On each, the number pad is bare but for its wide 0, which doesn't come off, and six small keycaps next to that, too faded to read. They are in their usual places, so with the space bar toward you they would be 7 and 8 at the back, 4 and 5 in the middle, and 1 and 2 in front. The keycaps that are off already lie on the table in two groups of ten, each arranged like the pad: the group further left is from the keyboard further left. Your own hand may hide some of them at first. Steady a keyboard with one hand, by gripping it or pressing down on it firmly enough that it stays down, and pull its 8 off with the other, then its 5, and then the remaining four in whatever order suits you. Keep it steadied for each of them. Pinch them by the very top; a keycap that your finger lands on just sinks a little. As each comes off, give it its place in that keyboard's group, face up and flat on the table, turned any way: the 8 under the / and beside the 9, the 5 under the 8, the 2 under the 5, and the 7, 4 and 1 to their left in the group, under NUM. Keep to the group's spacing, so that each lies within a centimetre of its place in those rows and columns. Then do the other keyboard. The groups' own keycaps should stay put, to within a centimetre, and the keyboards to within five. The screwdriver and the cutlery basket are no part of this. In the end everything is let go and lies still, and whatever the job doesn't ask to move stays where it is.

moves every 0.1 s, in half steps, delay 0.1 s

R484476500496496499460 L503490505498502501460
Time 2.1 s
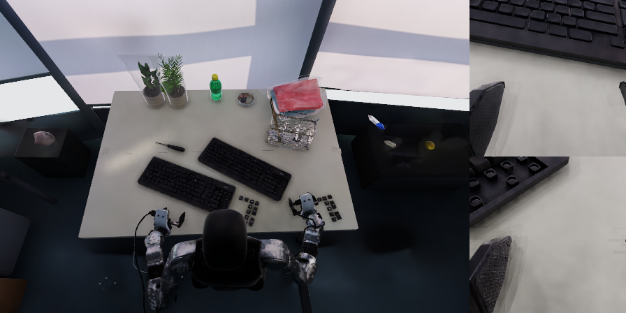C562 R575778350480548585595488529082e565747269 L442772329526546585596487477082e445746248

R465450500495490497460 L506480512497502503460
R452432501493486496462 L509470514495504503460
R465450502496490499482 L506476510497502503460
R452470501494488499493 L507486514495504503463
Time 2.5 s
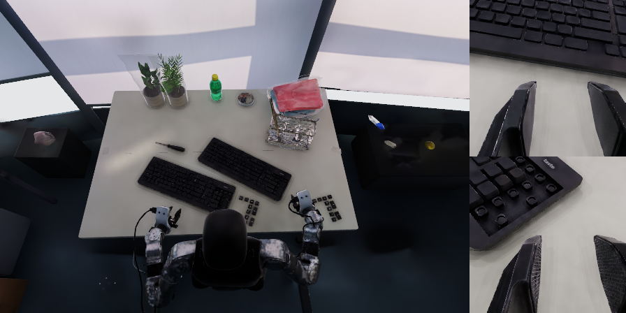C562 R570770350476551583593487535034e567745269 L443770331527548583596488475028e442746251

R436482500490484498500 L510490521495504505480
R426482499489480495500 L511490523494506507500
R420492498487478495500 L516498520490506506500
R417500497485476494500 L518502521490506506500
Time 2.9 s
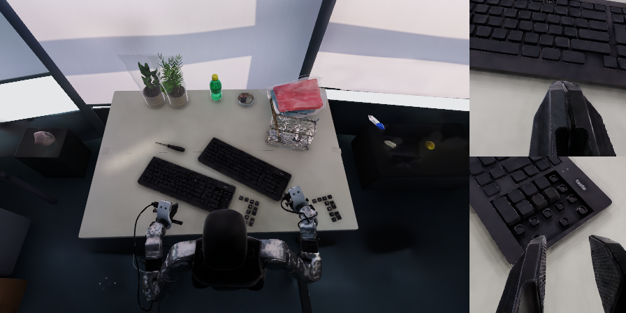C562 R560766350470556577589486544030e569743271 L444767335528551581596490473000e439747255

R414504498485476494500 L517502523490506506500
R415506497483476494500 L518504521490506506500
R415508495483476494500 L517504523488508507500
R417508493483476492500 L515504522488508507500e477496546
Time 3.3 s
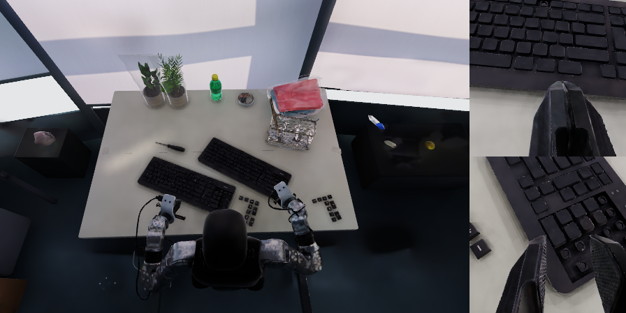C562 R545765351462562568581486558030e571743279 L447767339529556578595493470000e435748263

R418510491481476492500 L513506522488508507500
R418510491481476492500 L514508520488506506500
R418514491481476492500 L515508522488506506500
R418514489481476492500 L513506522488506507500
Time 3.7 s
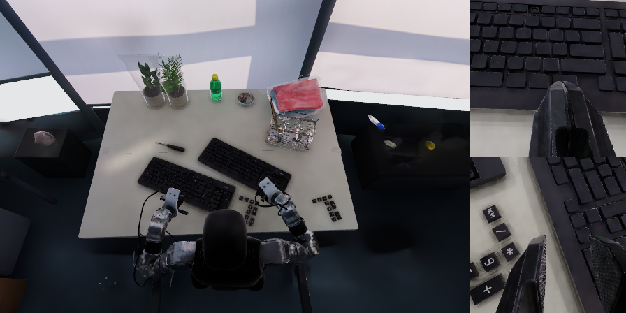C562 R530765352455569557570488570030e569743291 L451767344530561573594495466000e432748271

R418514491481476492500 L511508523488506507500
R422514492481478492500 L511506523490506508500
R424514492480478489500 L511506523490504508500
R423512494482476490500e453478571 L511504523490506508500
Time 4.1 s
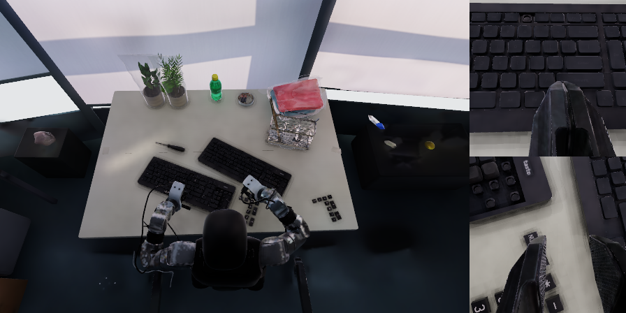C562 R515765351451575544559492581030e562743304 L453768349531566569592496462000e432748280

R425512495482476488500e452474565 L511504523488506507500e489478547
R430512492482478490500 L510506521488506507500e489476540
R438510494485482492500 L510506519490504506500
R451508497489486493500 L509506516493502504500
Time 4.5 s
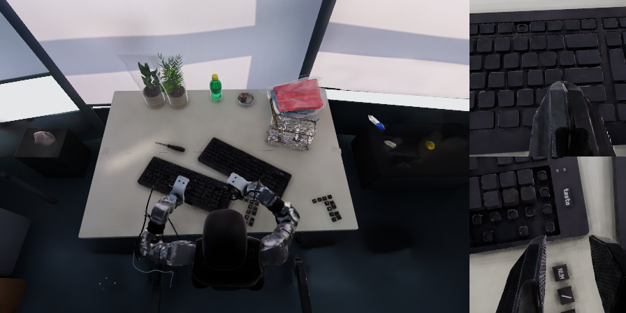C562 R502766351450581530546496588030e553739315 L456768353530571564591498459000e431745288

R459506499491488494500 L503502515497502505500
R467500501495490497500 L504500511e491482514
R475500502497492497500e487476520 L502500511499502504500e489482510
R477500503498492500500e492476517 L503498513
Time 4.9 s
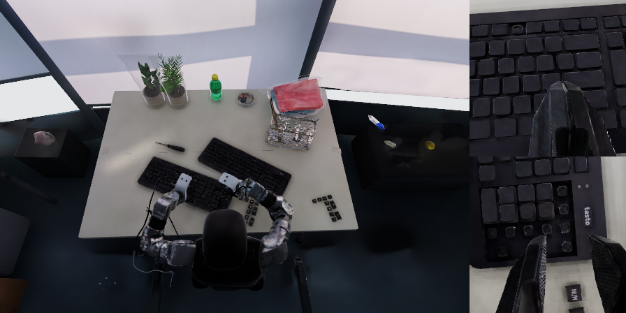C562 R496768350451584522541499591030e548737320 L457770354529574561590499457000e431744291

R475500500496492499500 L503500513
R475500500496494499500 L499500512500500502500
R477498501 L499498514
R477498501498494500500 L497498514e491484510
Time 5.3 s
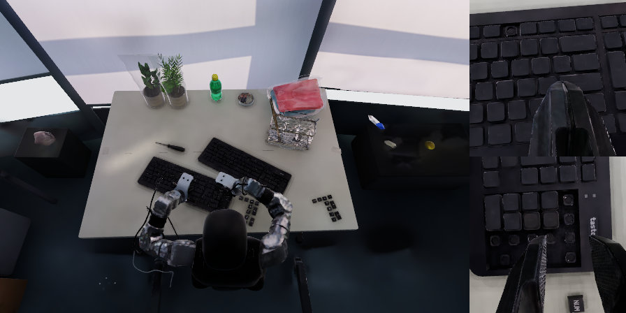C562 R493769350451585519538501593030e547734322 L458771355530575559590498456000e430743292

R483496504e495478513 L497498512e490484506
R488494506e500480510 L500492510
R490494500 L500490510
R492494500 L496490509
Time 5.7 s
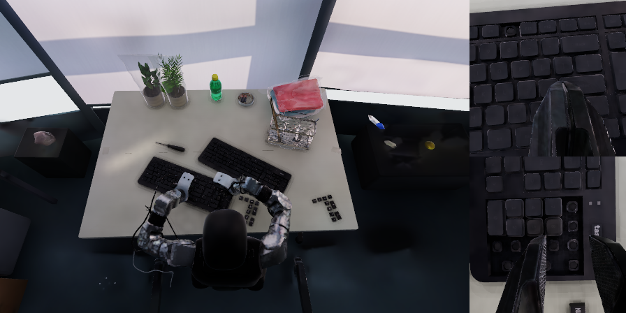C562 R491769350451586517536502593030e546732323 L458772356530576558590499456000e429741293

R493492503 L496490509
R493492503 L496492507
R495494503 L497494503
R498496501 L500496502
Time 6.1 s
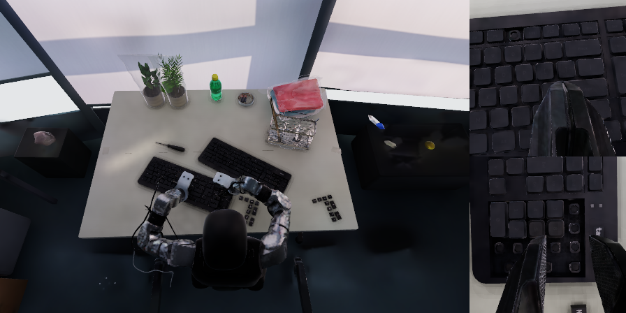C562 R490769350451585517535502593030e546732323 L458771356530575559590499456000e429741294

hold
hold
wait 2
R496504499 L493524496
R493510496500498500500 L483550492
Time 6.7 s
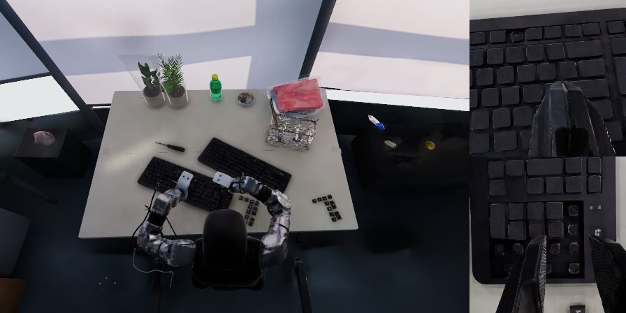C562 R490769351451585517535502594030e545732323 L458771357530575560590499456000e429741293

R493514496 L481554494
R495518497 L486540497
R494518499 L494520499
R494518499e502498500 L495512497
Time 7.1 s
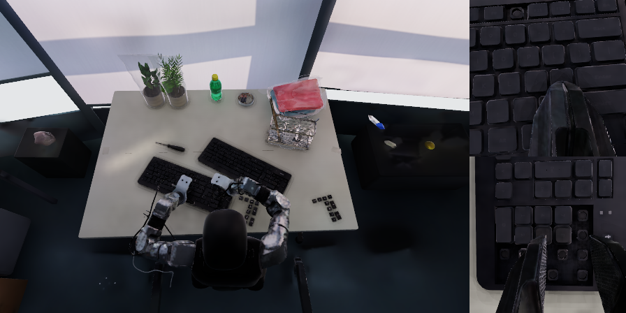C562 R488770349450585516534503594030e545732323 L456778356530574560590499457000e428742289

R496518499e504496501 L497508497
R495518495 L497508495
R497516497 L494514488
R500516498 L493522484
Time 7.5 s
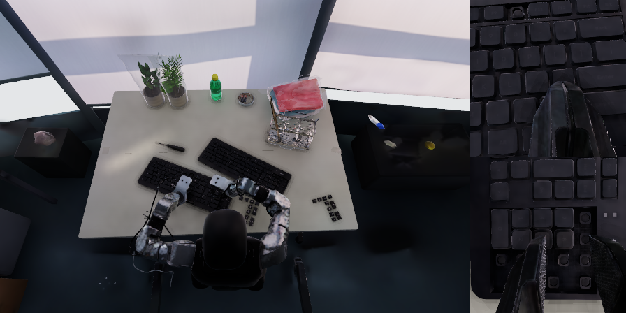C562 R487773349450585517534502594030e545732323 L455779356530574561590499457000e428742289

R500522498 L495526478
R502524500 L494532474495500503500
R503522503 L494536472491500504500
R502518500 L493540468489498504500
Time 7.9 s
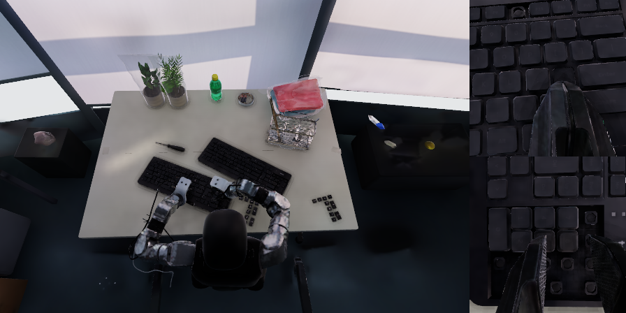C562 R487776349450585516534502594030e545733323 L455779356531570564590501456000e428742286

R502516500 L492544465486498505500
R502514500 L492544463487500503500
R502514500 L491550461483500504500
R502514500 L492552457483500504500
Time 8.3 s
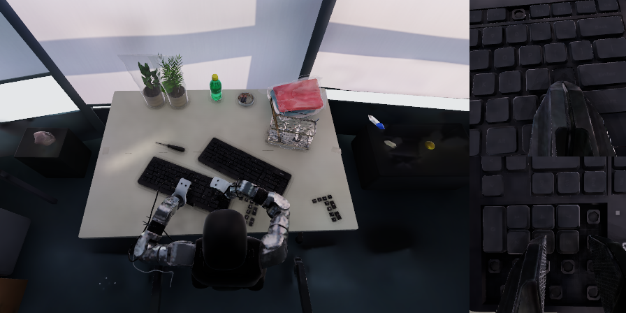C562 R487778349450585516534502594030e545734322 L455779356531567567590502456000e428743285

R502512499 L492552457480498506500
R504510499 L491552459478498505500
R505510497 L492552457476498505500
R505510497 L492552457476500505500
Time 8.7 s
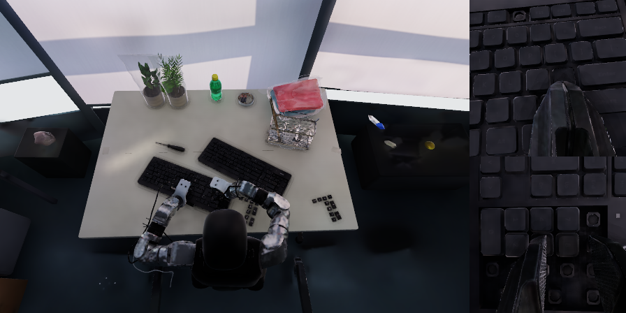C562 R486778349449585517534502594030e545734322 L455779356531566569590503456000e428743283

R507510497 L492552457476498505500
R507510497 L491552459476498505500
R507510497 L491552459476498505500
R507510497 L492552457474498504500
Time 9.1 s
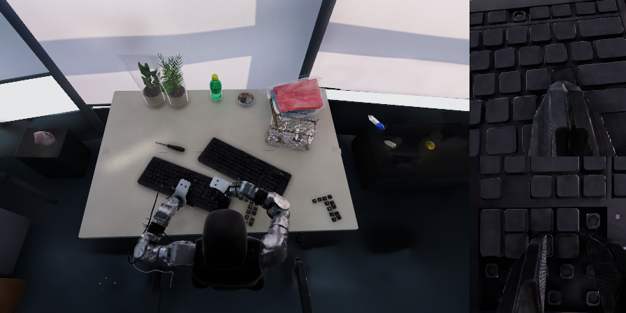C562 R486778350449584517534502594030e545734322 L455779356531566569590503456000e428743283

R507510497 L492552457476498505500
R507506497 L492552457474498504500
R509504498 L492552457474500504500
R509504498499500498470 L492552457474498504500
R509504498499500498470 L492552457476498505500
R509506498499502498485 L492552457476498505500
R509506498499502498487 L492552457476498505500
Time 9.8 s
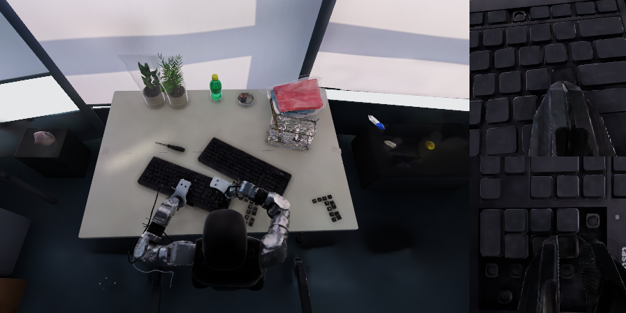C562 R486778350449584517534502594014e545734322 L455779356531566568590503456000e428743283

R509504498499500498487 L492552457476498505500
R507504497499500498487 L492552457476498505500
R504494501 L492552457474498504500
R500484502 L492552457474498504500
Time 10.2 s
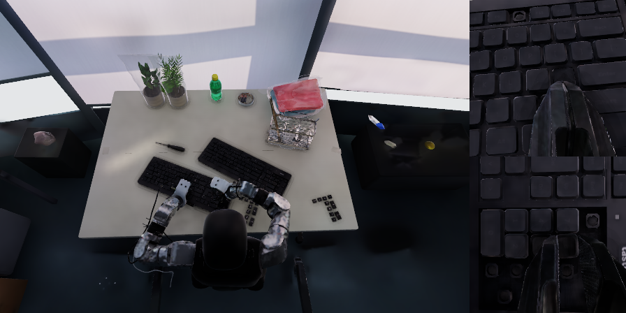C562 R486778350448584517534502594014e545734322 L455779356531566569590503456000e428743283

R500474502 L492552457474500504500
R501464502 L492552457476498505500
R520456492 L492552457476498505500
R533446483 L491552459476498505500
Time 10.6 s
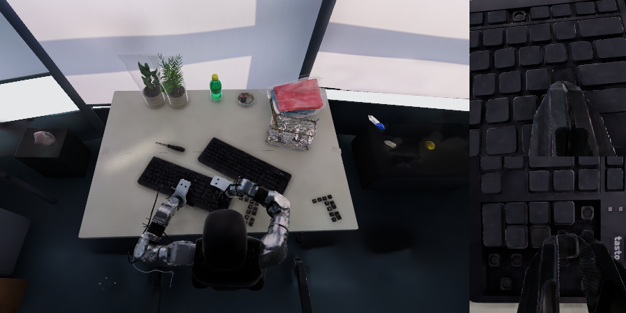C562 R488775349452586516535502594014e546733322 L455779356531566569590503456000e428743283

R551456473503496505490 L492552457474498504500
R555470466501492504490e571476479 L492552457474498504500
R548478470501492504490e565472478 L492552457476498505500
R536484467501492506490 L492552457476498505500
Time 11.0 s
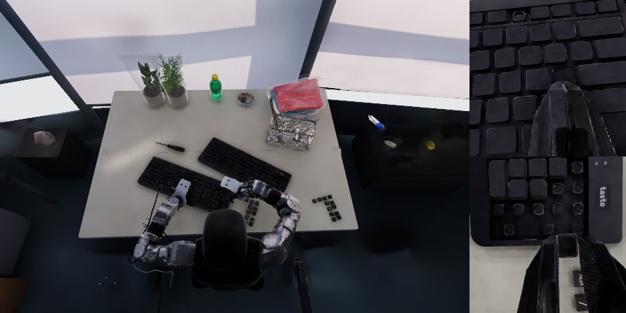C562 R500770346453587517535501594014e555730320 L455779356531566569590503456000e428743283

R526490469500492508490 L492552457476498505500
R528492476501496506490 L492552457474498504500
R518488486502496509490 L492552457474498504500
R514490491503496507490 L492552457474498504500
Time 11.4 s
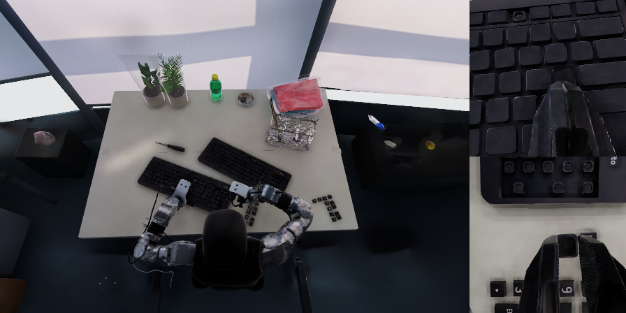C562 R508769340452587514532502595014e564727315 L455779356531566569590503456000e428743283

R505490497504498507490 L492552457476498505500
R504492499505498505490 L492552457476498505500
R504494499503498505490 L492552457476498505500
R508494500 L492552457474498504500
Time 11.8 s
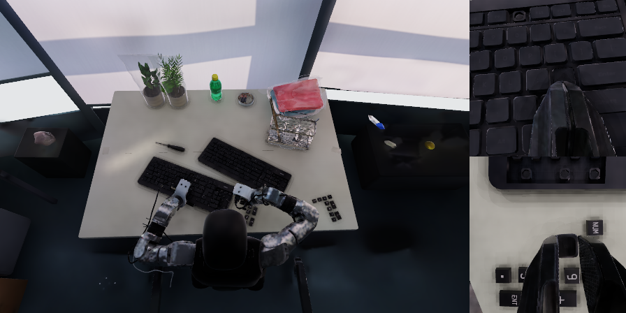C562 R511769338451586513531503595014e568725312 L455779356531566569590503456000e428743283

R508496500 L492552457474498504500
R509496498 L492552457474498504500
R506496499 L492552457476498505500
R500494502 L491552459476498505500
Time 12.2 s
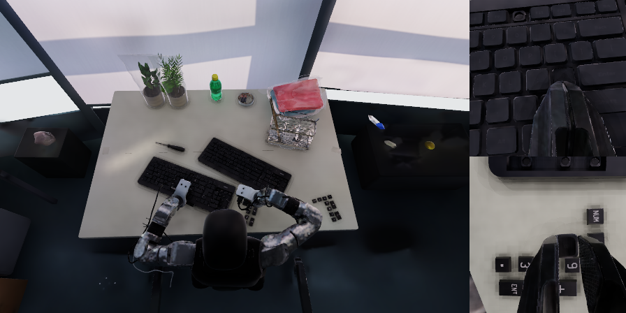C562 R514769337451586513531504595014e570724310 L455779356531566568590503456000e428743283

R497494505505500503490 L492552457476498505500
R494494507 L492552457476498505500
R494494507 L492552457476498505500
R496494507 L492552457474498504500
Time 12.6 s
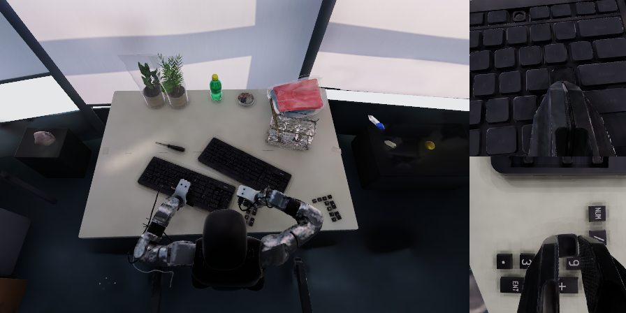C562 R514769337451586513530503595014e570724309 L455779356531566569590503456000e428743283

R495494505 L492552457474500504500
R495496505 L492552457474500504500
R497498503 L492552457476498505500
L492552457476498505500
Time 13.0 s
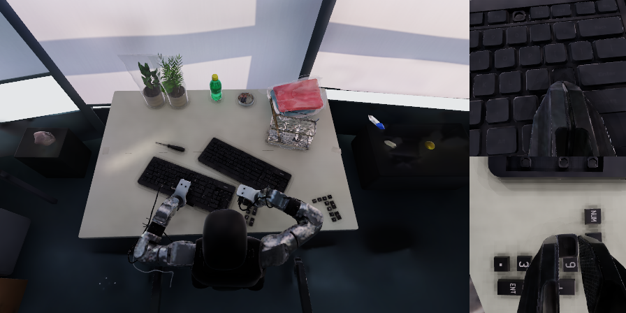C562 R514768338450585514531502595014e570724309 L455779356531566568590503456000e428743283

L491552459476498505500
L492552457476498505500
L492552457476498505500
R503530505 L492552457474498504500
R506560510 L492552457474498504500
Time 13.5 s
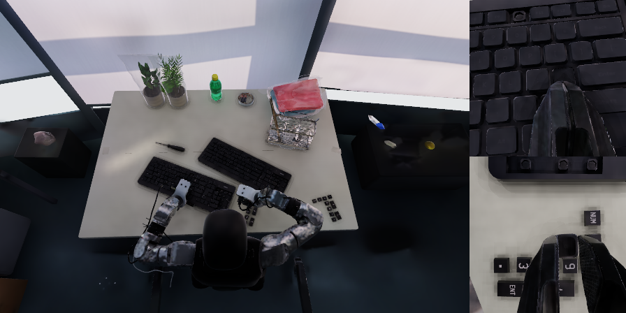C562 R513769338449585515531502595014e570725309 L455779356531566569590503456000e428743283

R507580512 L492552457474498504500
R506556512 L492552457476498505500
R504534507 L492552457476498505500
R501522502 L492552457476498505500
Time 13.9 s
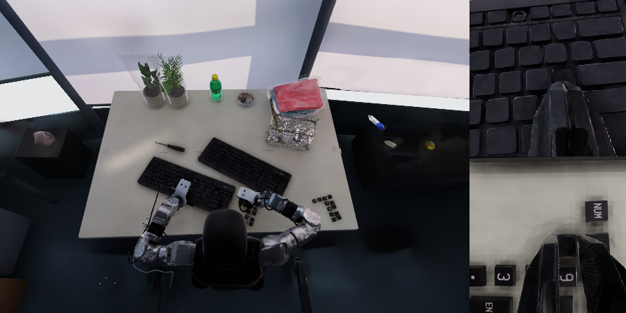C562 R514780340449585515531502595014e570729307 L455779356531566569590503456000e428743283

R500514498 L492552457476498505500
R501508496 L492552457474498504500
R504508493 L492552457474498504500
R504508493 L492552457474498504500
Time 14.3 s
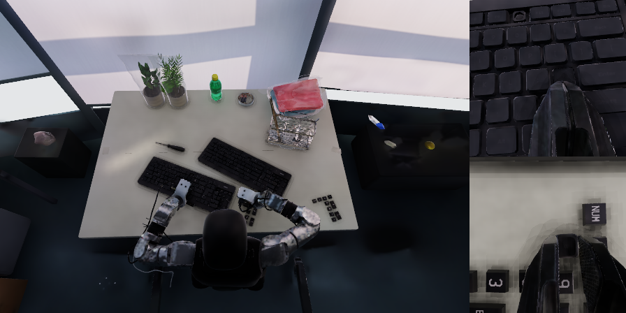C562 R514781340449584516530501595014e569729307 L455779356531566569590503456000e428743283

R504502493 L492552457476498505500
R504496493 L492552457476498505500
R504496493497498497514 L492552457476498505500
R503496495496500499507 L492552457474498504500
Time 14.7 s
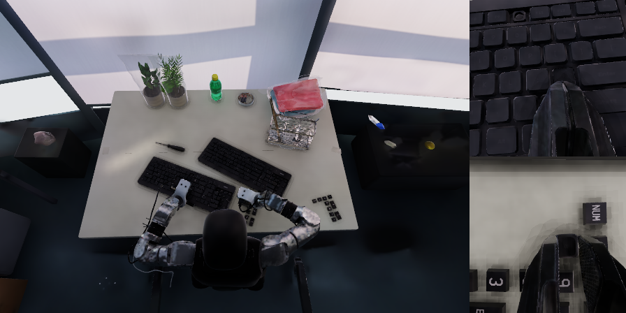C562 R514781340449585516530501595015e570729307 L455779356531566569590503456000e428743283

R501496496 L492552457474498504500
R499496498 L492552457474498504500
R498496500 L492552457476498505500
R498496500 L492552457476498505500
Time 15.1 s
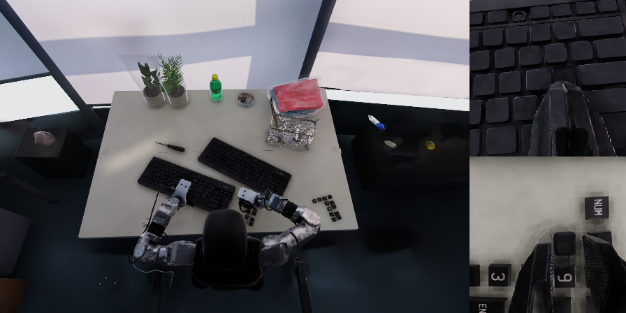C562 R515781340450585514531502595021e570729307 L455779356531566568590503456000e428743283

R498496500 L492552457476498505500
R485470503 L492552457474498504500
R474444504 L492552457474498504500
R449452509500500500509 L492552457474498504500
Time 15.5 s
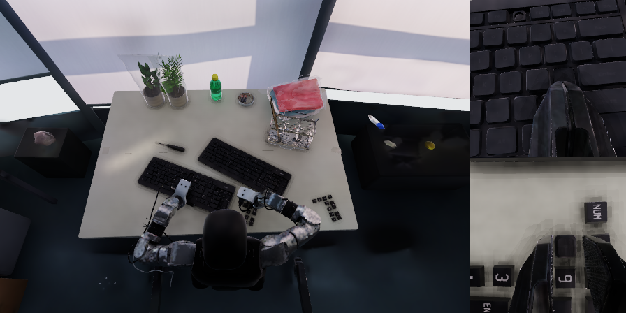C562 R513778340450585515530502595021e569729309 L455779356531566569590503456000e428743283

R433478507498502500509 L492552457476498505500
R434496509498504500505 L492552457476498505500
R441502517499508496500 L492552457476498505500
R436502518499506496500 L492552457474498504500
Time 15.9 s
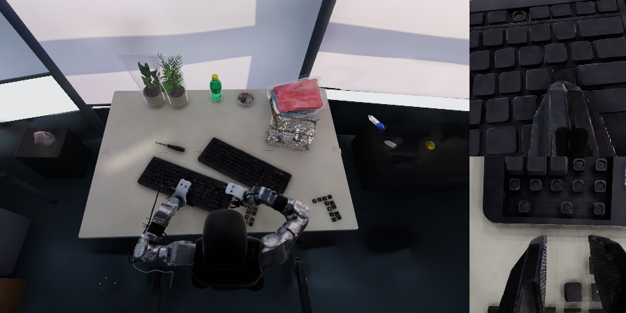C562 R501773341448584515530502595029e560731316 L455779356531566569590503456000e428743283

R437502516499506498500 L492552457474498504500
R451508517499506496500 L492552457474498504500
R458510515500506498500 L492552457476498505500
R464510512 L492552457476498505500
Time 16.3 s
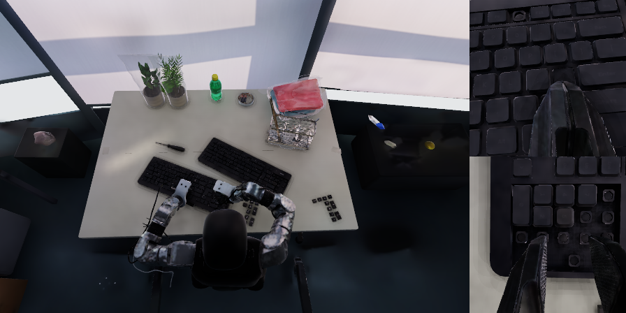C562 R489773343449585515532503595029e549734321 L455779356531566568590503456000e428743284

R473510510 L492552457476498505500
R483504510e485486511 L492552457476498505500
R494510507e498486508 L492552457476498505500
R498516500 L492552457474500504500
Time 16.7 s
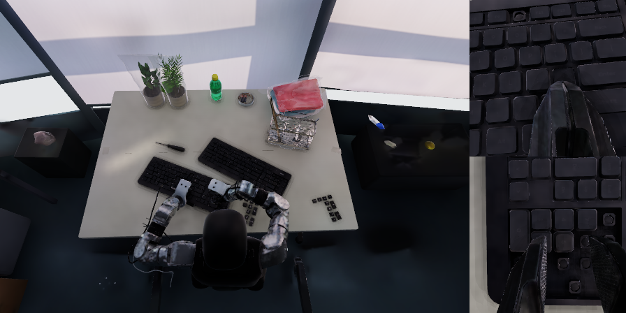C562 R485774345450585517534501594029e544734322 L455779356531566569590503456000e428743283

R497518497 L492552457474500504500
R499516498 L492552457474498504500
R502518499 L492552457476498505500
R502518500 L492552457476498505500
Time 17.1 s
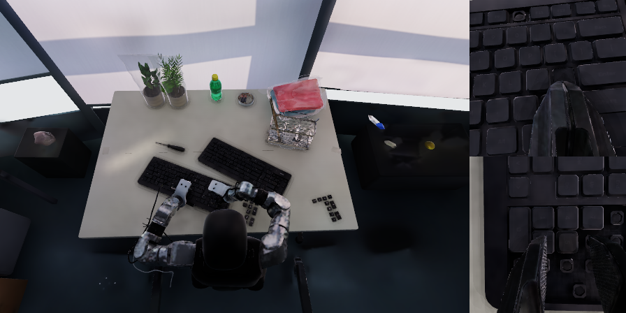C562 R485777345450585516534503594029e545734322 L455779356531566568590503456000e428743284

R501512502 L492552457476498505500
R500508502 L492552457474498504500
R500504502 L492552457474498504500
R501504502 L492552457474498504500
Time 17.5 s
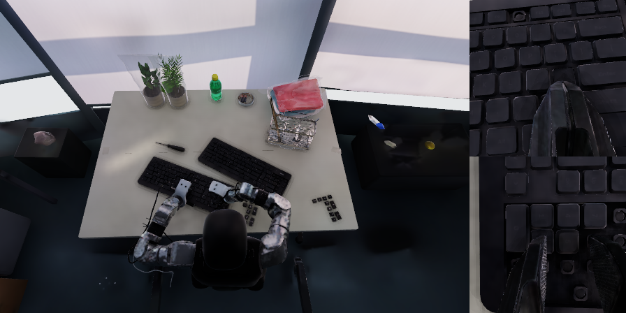C562 R485778345449585516534503594029e546734322 L455779356531566568590503456000e428743283

R500504500 L492552457476498505500
R500504500 L492552457476498505500
R502504500 L492552457476498505500
R502504500 L492552457476498505500
